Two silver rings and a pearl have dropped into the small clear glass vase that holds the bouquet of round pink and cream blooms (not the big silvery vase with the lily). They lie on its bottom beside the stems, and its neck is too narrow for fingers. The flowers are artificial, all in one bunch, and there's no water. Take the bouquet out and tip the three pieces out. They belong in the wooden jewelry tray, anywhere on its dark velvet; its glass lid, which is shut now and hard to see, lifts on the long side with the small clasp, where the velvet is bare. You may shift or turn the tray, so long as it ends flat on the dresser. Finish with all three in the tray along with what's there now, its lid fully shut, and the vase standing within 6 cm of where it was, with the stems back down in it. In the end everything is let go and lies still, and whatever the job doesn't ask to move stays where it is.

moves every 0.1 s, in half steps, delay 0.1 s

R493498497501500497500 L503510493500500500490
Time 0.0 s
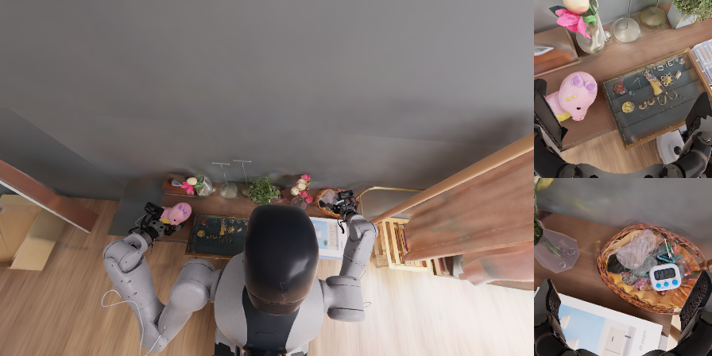C563 R598772353486558580598500517121e582763234 L398734320536558573590498456121e403737212

R487496494502498492500 L506520487500500500490
R478496493502498492500 L507526486502498499494e521482462
R477498491502498492500 L507524486e518474455
R484498494 L506522484
R484498494501498494495 L506520487497500499485
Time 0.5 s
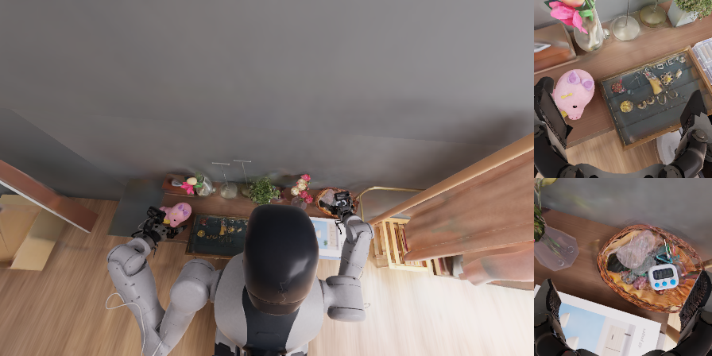C563 R595771352489558581598493518121e580763231 L399738317536557574590499457112e407735206

R484496494502500492495 L507522486500500500485e516484473
R478496493502498492500 L509524485502500499490e520482468
R478496493502498492500 L508528480
R478496493502498492500 L508526483
R477496491502498492500 L507524486500498500500
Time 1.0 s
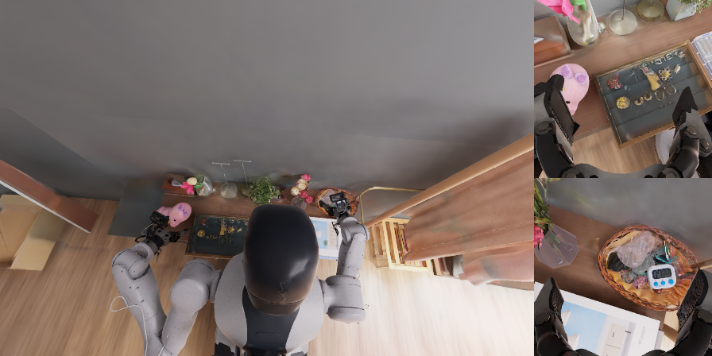C563 R591769350493558581597485519116e579763229 L400744314536557574590499457097e412733201

R484498494 L506516491
R484498494501498494500 L506516491502498499484e519494485
R484498494502498492500 L508520487502500499484e522492483
R478496493502498492500 L510528482499500498490
R478496493502498492500 L508524483
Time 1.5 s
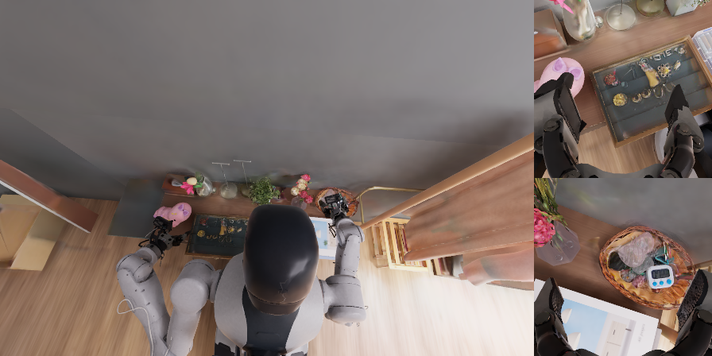C563 R587768349496557582595478520116e578763226 L402749310535556575591499458083e418733198

R478496493503498493500 L507522486
R478498493501498494500 L508522487502498499500
R480498492500498493500 L508522487e526494485
R481496493502500492493 L508522487503498498484e508464468
R481496493502500492493 L508526483500500500484
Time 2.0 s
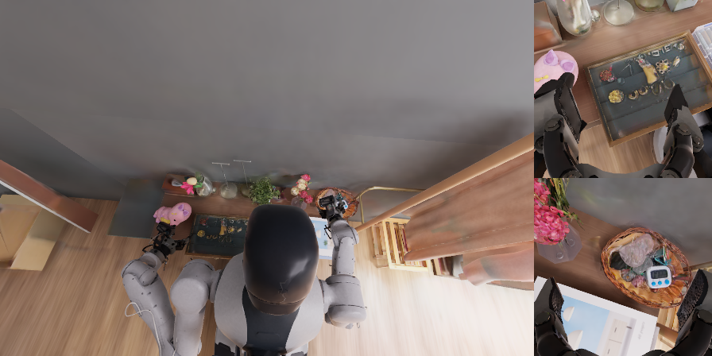C563 R583767347500556583593470521115e577762223 L404754307535555576591499459079e425734196

R478498493502498492500 L507532478497500499490
R478498493502498492500 L507528481e500454471
R478498493502498492500 L508528480e501458473
R478496493502498492500 L508528480499500498500
R480496494500498493500 L507526481
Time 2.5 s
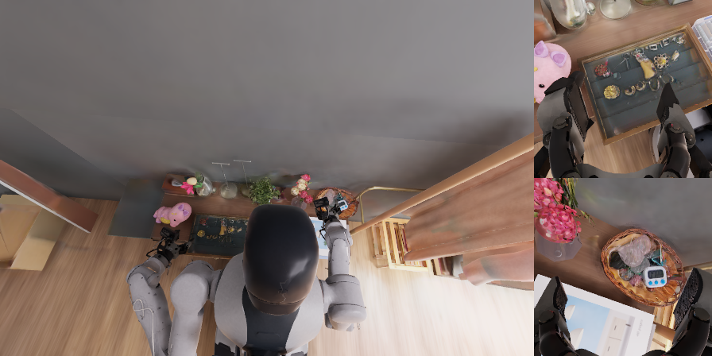C563 R579766345504555584590462521109e576762220 L406760303535554576591500459067e426724189

R481496496500496493500 L505528482500498500484
R482496495502498492500 L508528483500498500484
R482498495503498491500 L508526483501498497489e507478488
R480498494502498492500 L508526483e504478488
R481498496502498492500 L507528481
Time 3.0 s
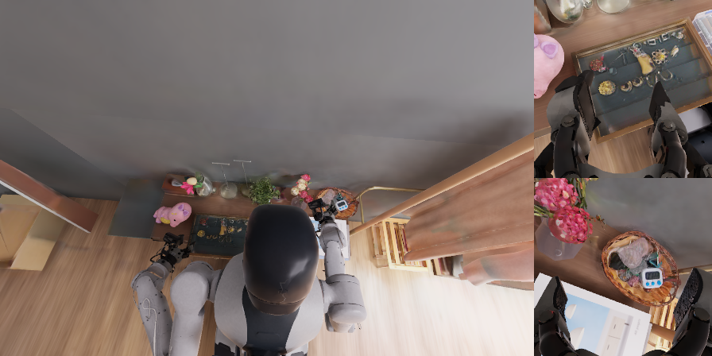C563 R575765344507553584587455521109e576761218 L407767299534553578592500460051e429720186

R481498496502498492500 L508526483
R481500496502498492500 L506524484e506484491
R481498496502498492494 L507524486502498499485e499478491
R482498498500496493494 L508528483500498500485
R482498498499496491500 L510526482500500500491
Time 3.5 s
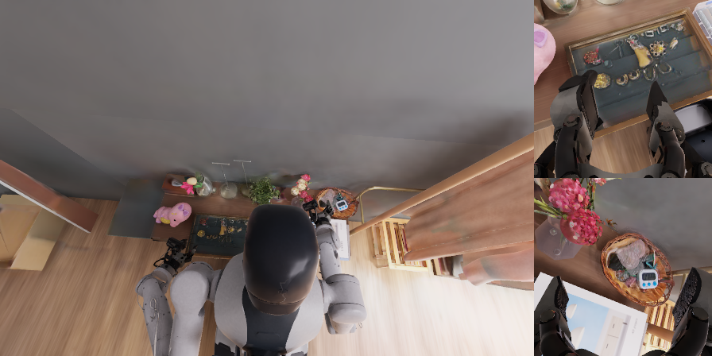C563 R570765344510551585583448522106e576761218 L409773296534553578592500460042e430717185

R483498499501498490500 L508524483e493480493
R481498500503498491500 L506524487e482470490
R483498499502498492500 L510530479499500498500
R482502498502498492500 L508526483
R483500499502498492500 L507526486501498497486e480474494
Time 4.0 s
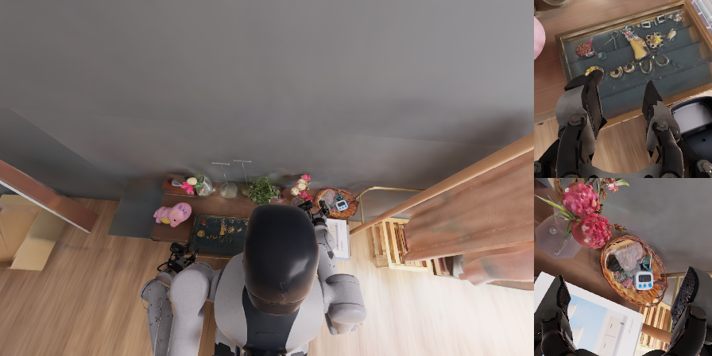C563 R567764343513549586578441522104e577761218 L411779291534552578592500460037e430714184

R481502500502498492500 L508524487502498499486e468464495
R484502501501498490500 L512530478497502499491
R482502502501498490500 L511528481
R483500504502498492500 L506526484e486486500
R482502502502498492500 L507526486502498499500e483484499
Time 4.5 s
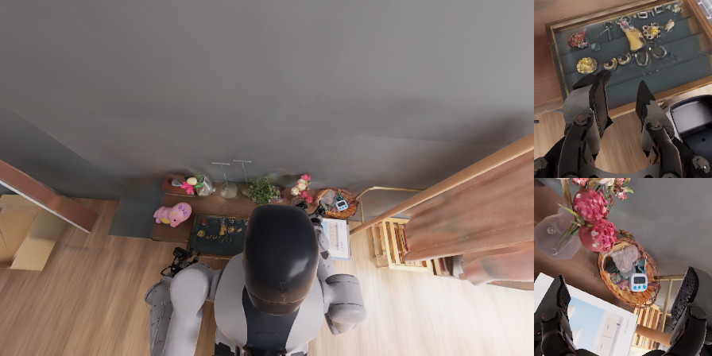C563 R563764343516547587573435522104e577761219 L413785288533551579592500461023e427710183

R485502503501498490500 L510528482
R483502504499498491493 L511526483499498498488
R483500504502498492493 L507524486500498500488
R483502504502498492500 L508526487502498499492
R483504504502498492500 L508526487e494502502
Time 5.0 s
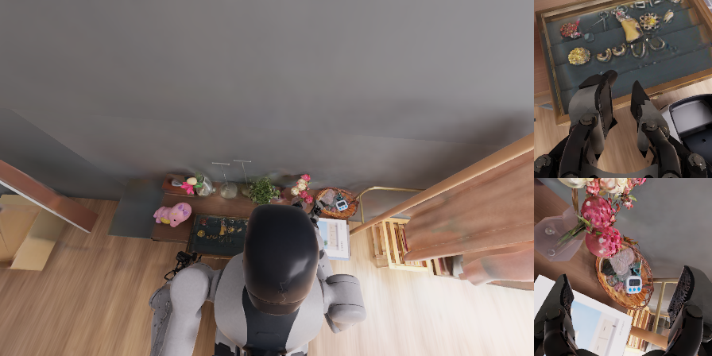C563 R559764344518544588567429522098e577762221 L415791284532551580593500462012e426709183

R484502505502498492500 L508526487e494502502
R483502507502498492500 L511526483
R484502505502498492500 L507526486
R484502505502498492500 L510524489502498499495
R484502505501500490500 L510526489502498499495
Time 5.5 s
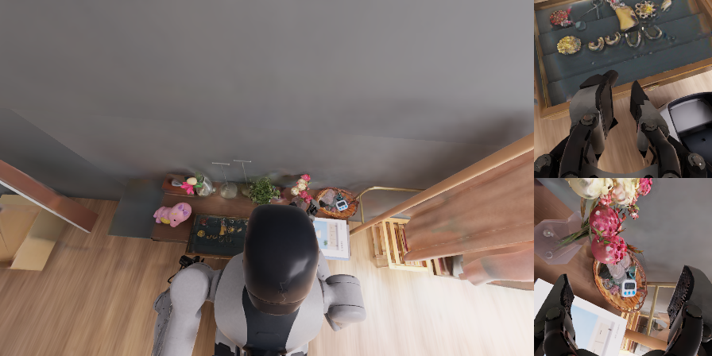C563 R555764345520541589561423522097e577762223 L417797281532550580593500463010e426710183

R484504508501500490500 L510526489
R482502509502498492500 L510526489
R484502508502498492500 L510526489
R486502507502498492500 L508526487502498499500
R484504505500498493500 L510524489
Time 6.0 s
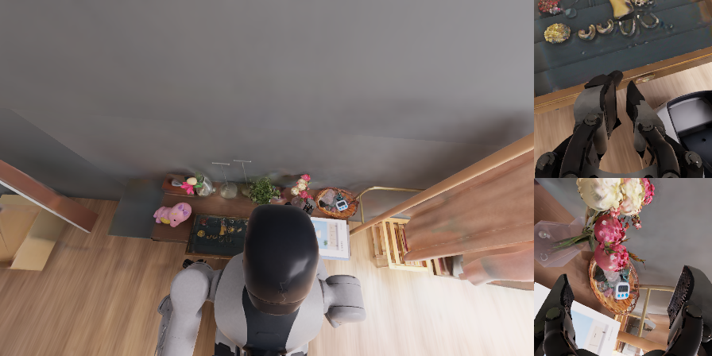C563 R552765347523538590553418521097e576763226 L419804278532550581593500463004e426713184

R486504507502498492494 L510526489502498499496
R484502508502498492494 L511526491
R482502509502498492500 L511526491
R482502509502500492500 L512526492
R484504508502500492500 L512526492
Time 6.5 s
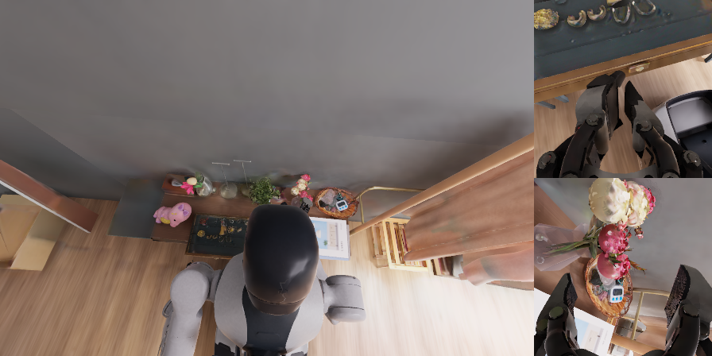C563 R548765349524535590546414521092e575764229 L421810275531549582593500464000e427716185

R484504508502498492500 L513526491502498499500
R486504507502498492500 L511524491
R484502508502498492500 L511526491
R484502508502498492500 L510524493
R484502508502500492500 L511522495502500499500
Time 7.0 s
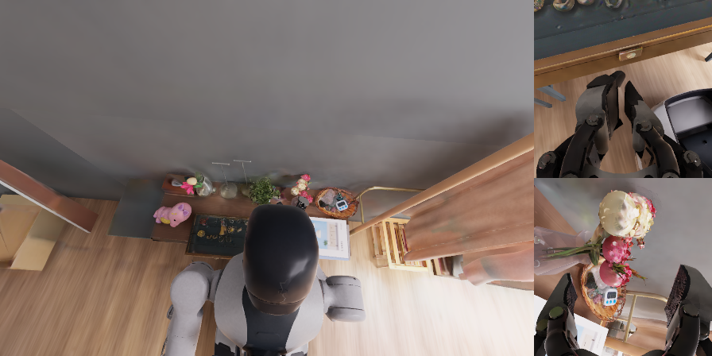C563 R544766350526532591539410520092e574765232 L424816273531548582594500465000e428720186

R486504507500500493500 L511520495
R487502506501498494500 L508520495
R490500507501498494500 L508516495503498501500
R490502507501498494500 L508514497
R490502507501500494500 L508514497
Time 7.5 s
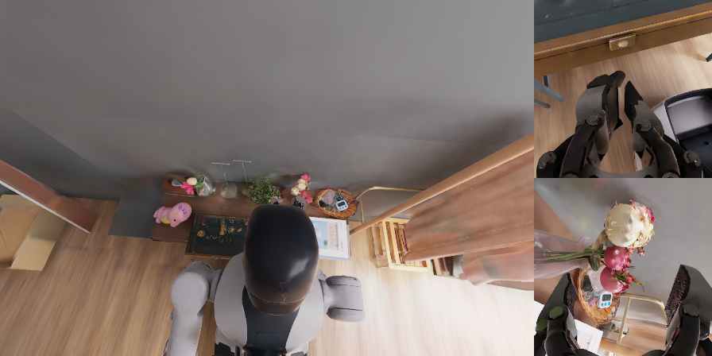C563 R542767352527529592534408519092e572765234 L426821271530547583594501465000e428723188

R491502504 L506512498
R492500503501500497495 L505512497
R493500504499498496495 L505510497
R493500504 L506508498
R495500503501500497500 L504508499
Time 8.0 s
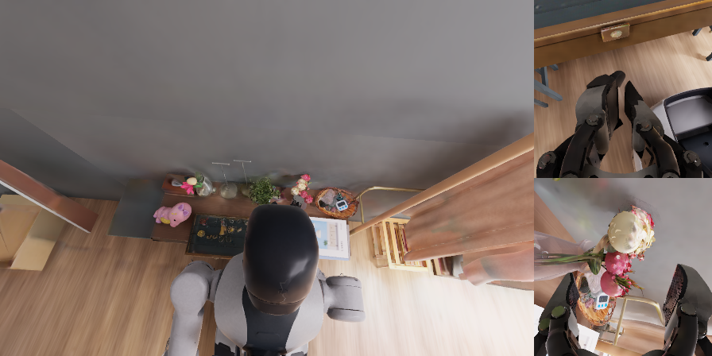C563 R540767353527528592530407519087e572765236 L427824270530547583594501466000e429724189

R495500503 L504508499
R493502504501500497500 L504508499
R495500503e506500513 L504508499
R494500502501500497500e508500512 L503506498
R495500503501498494500 L503506498
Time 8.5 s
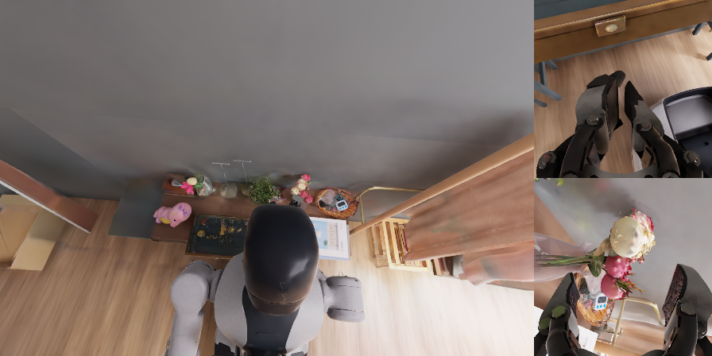C563 R539767353528527592528406519087e571765237 L428826270530547583594501466000e429726189

R495502503 L504508499
R497502502502500496500 L504508499
R495500503 L504508499
R495502503501500497500 L504508499502498499500
R497500502 L504504499
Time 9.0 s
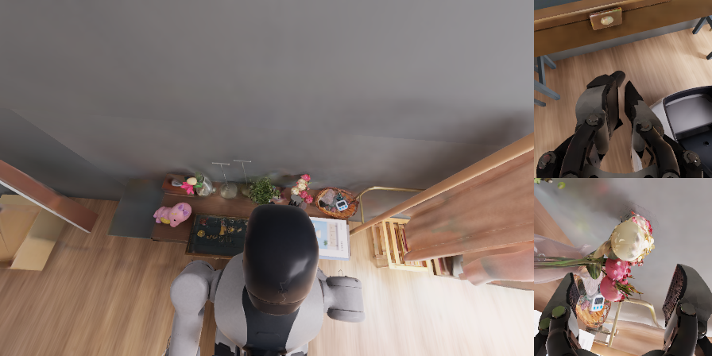C563 R538767354528525593525405518087e572765239 L428827269530547583594501466000e429727190

hold
hold
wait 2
R502500511 L502502511
R503502519 L503502519
R506504524 L504502524
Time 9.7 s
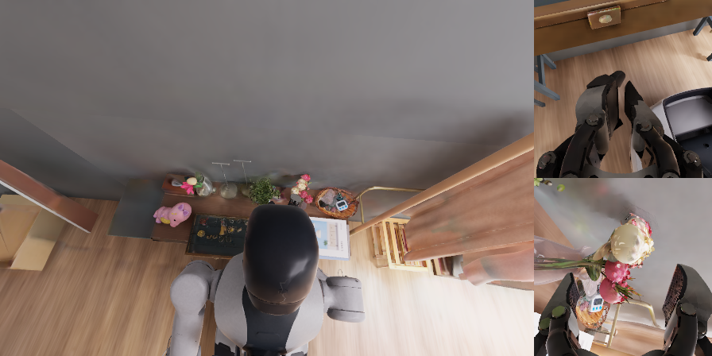C563 R537768355529525593524405518087e571765240 L429828270530546584594500466000e430728190

R506504524500498500500 L504500524
R504502517 L502500518
R505502516 L502500518
R505504516 L502500518
R505502518 L503498519
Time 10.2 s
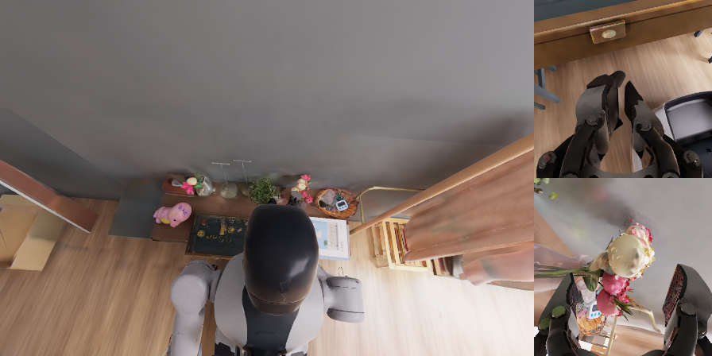C563 R538768360528525593524405518087e571765243 L430829274530546584594500466000e430729192

R502502511 L502500511
R502500511 L502500511
R503502512 L500500512
R504502514e509498513 L502500513
R503502512e508498512 L502500513
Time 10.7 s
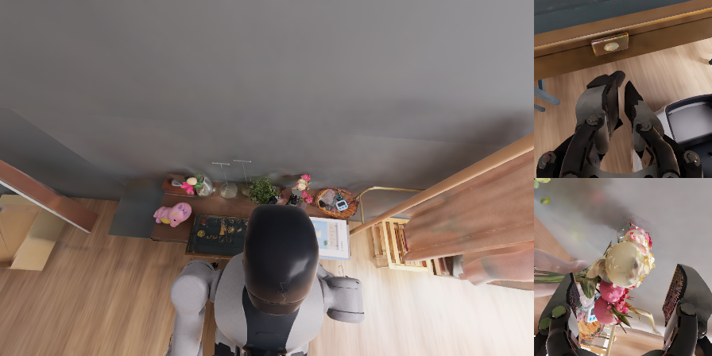C563 R539769363528525593524405518087e571765245 L430829277530546584594500466000e430730192

R504500507 L501500509
R503502505 L501498509
R503502508 L501500509
R504502509 L501500509
R504502509500498500500 L501500509
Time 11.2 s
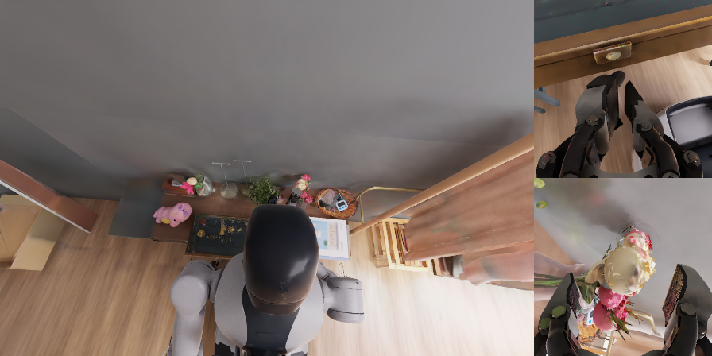C563 R540769365528525593524405518087e572765247 L430829279530546584594501466000e430731193

R504502509 L501500509
R504500507 L500498507
R504502507 L502498506
R504502507 L501500509
R503502508 L502500511
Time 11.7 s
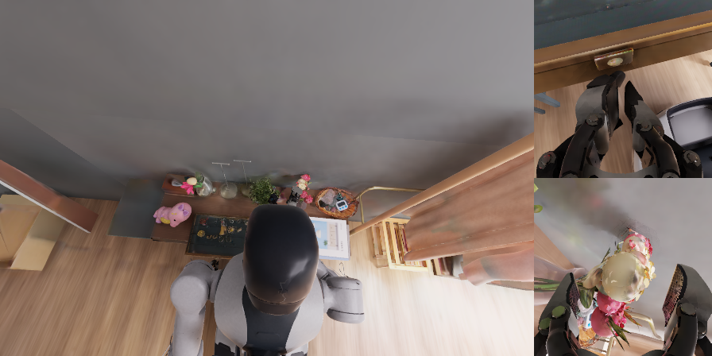C563 R540769367527525593524405518087e572765248 L430829281530546584594500466000e430732193

R503502508 L501498509
R503502508 L501498509
R503500508 L500498512
R503500508 L502496513
R501500504 L500496512
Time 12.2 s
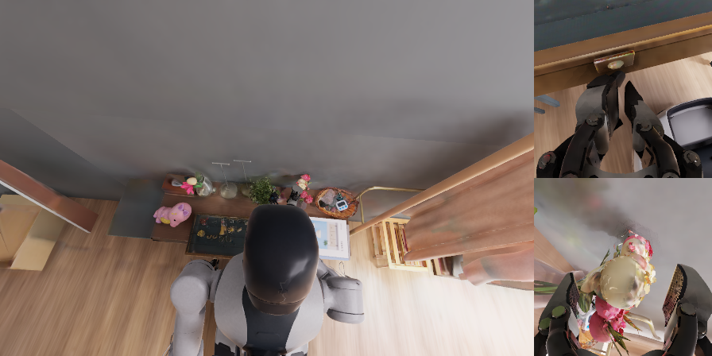C563 R541770368527525593524405518087e572765249 L431830282530547583594500466000e430732194

L501496509
L500496507
L502496506
L502496506
L501496504
L501496504
L499498503
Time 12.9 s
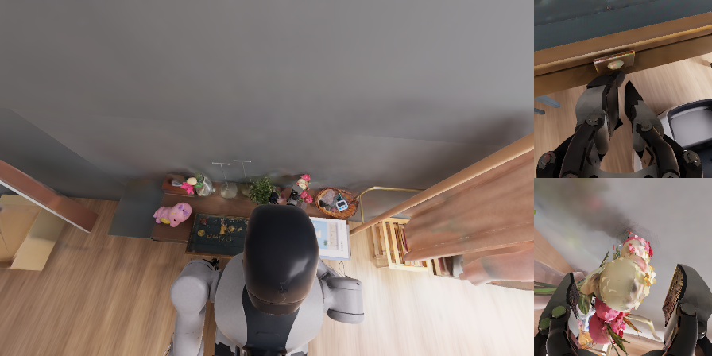C563 R541770369527525593524405518087e572765249 L431829283530546584594500466000e430733194

hold
hold
hold
hold
R500500500500500500460 L500492500
R500500500500500500460 L500484500
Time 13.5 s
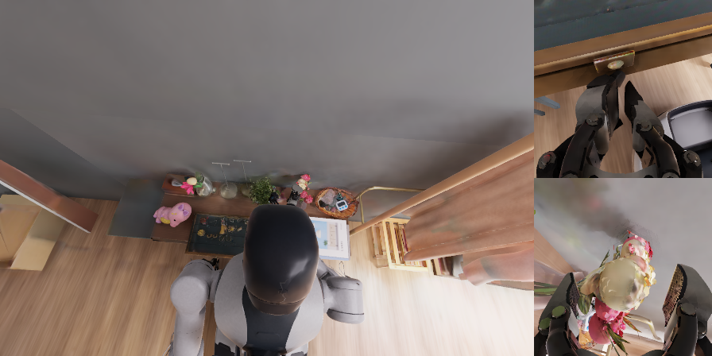C563 R541770369527525593524405518081e572765249 L431829283530546584594500466000e430733194

R500500500500500500460 L500480500
R500500500500500500460 L499480498
R500500500500500500460 L499488498
R500500500500500500465 L498490497
R500500500500500500465 L498488497
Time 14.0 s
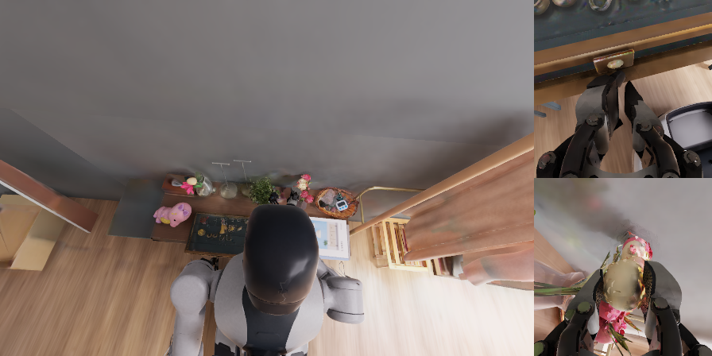C563 R541770369527525593524405518036e572765249 L431825284530546584594500466000e431730192

R500500500500500500465 L498488497
L499490498
L499492498
L498490501
L498492501
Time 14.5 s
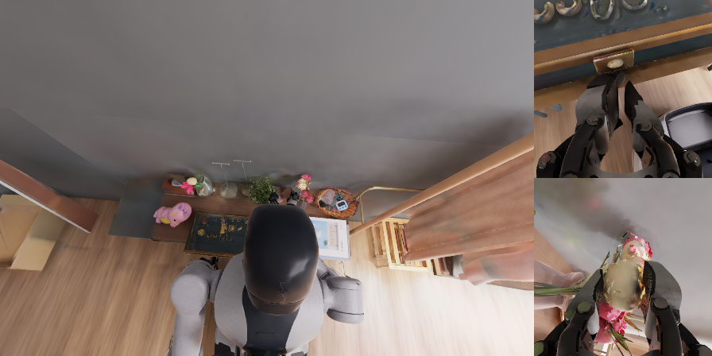C563 R541770369527525593524405518035e572765249 L431822284530546584594500466000e431728191

L500492500
L499494498
L498496497
L498496497
L499494498
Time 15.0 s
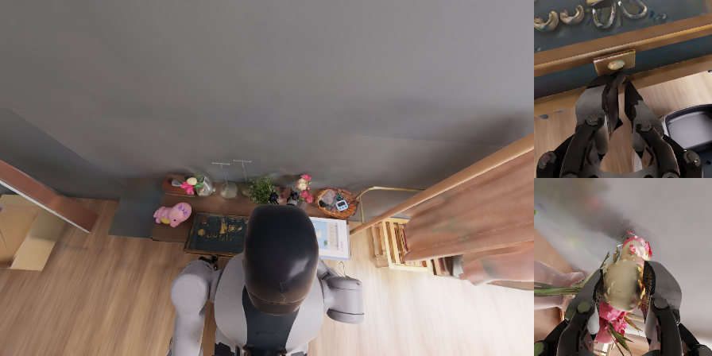C563 R541770369527525593524405518035e572765249 L431819285530545584594500466000e431727190

L499498496
L499498496
L499496498
L499494498
L500494500
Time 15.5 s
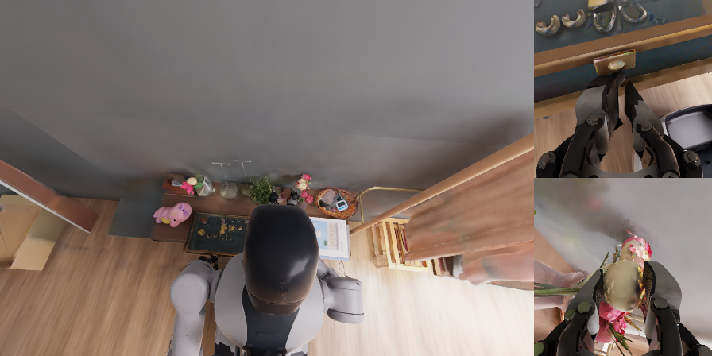C563 R541770369527525593524405518035e572765249 L431818285530545584594500466000e432726189

L499496498
L499498496
L498502494
L498504494
L498504494
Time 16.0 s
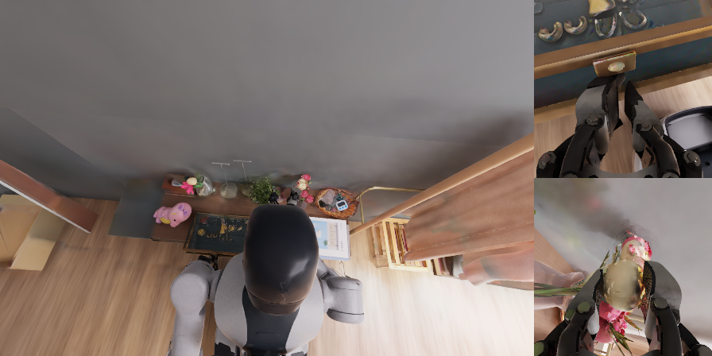C563 R541770369527525593524405518035e572765249 L431817286530545584594500466000e432726189

L498504494
L498504494
L498502497
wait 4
R500494500 L501492502
R500488500 L503482505
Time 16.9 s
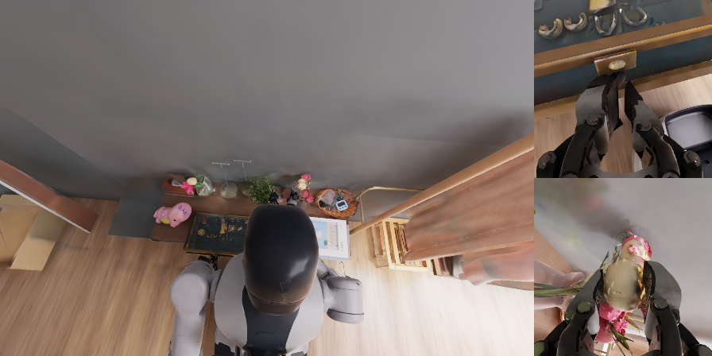C563 R541770369527525593524405519035e572765249 L431817285530546584594500466000e432725189

R500478500 L504474509
R501472502 L502474511
R501468502 L501476509502502499500
R503466501 L500476512
R500472500 L501482509501504502500
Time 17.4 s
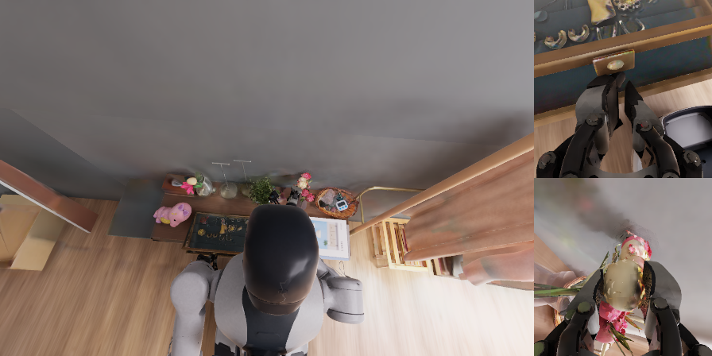C563 R541765369527525593524405519035e571765250 L431812287530546583594500466000e433723187

R500472500 L500484507
R500470500 L500484507
R503466501 L501482509502502499500
R503466501 L501482509502504499500
R501466502 L501482509
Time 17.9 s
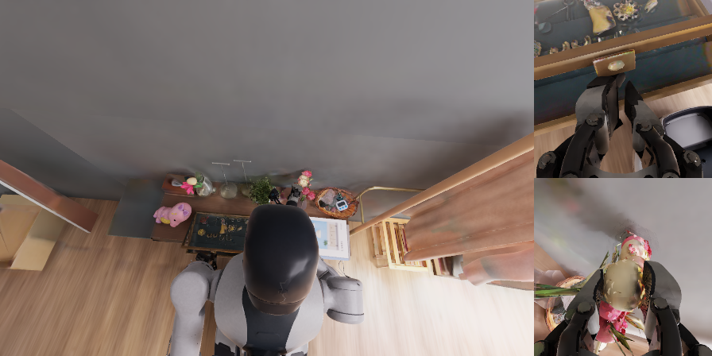C563 R541758369527525593524405519035e571765251 L431808288532546583593500464000e432721187

R500466500 L499482510
R500478500 L500488507
R502478499 L502488506502502499500
R503474501 L502486506502504499500
R501466502 L501484509
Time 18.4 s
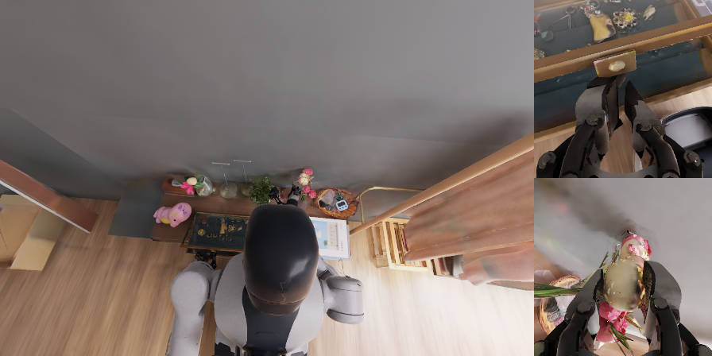C563 R541752369527525593524405519035e569764253 L432805289534546582593500462000e431721186

R500478500 L500488507
R500476500 L500488507503502501500
R502472499 L500486507504504499500
R503464501e479500501 L501482509
R501466502e477502501 L501482509
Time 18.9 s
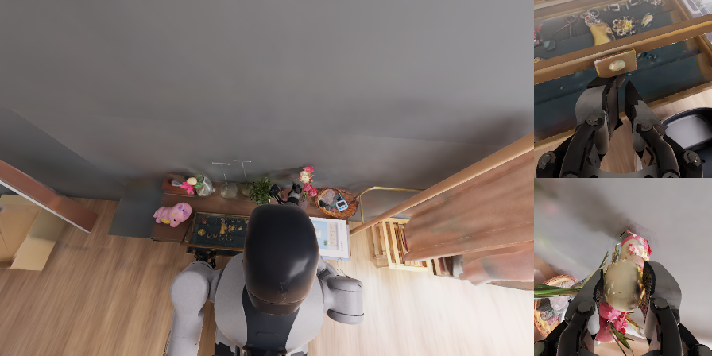C563 R541746369527525593523405519035e568764255 L432803291535544582592500460000e430720186

R499468498 L501482509502502499500
R499468498 L501482509502504499500
R502478499 L501488504
R503480501 L500488507
R502478499 L500488507503502501500
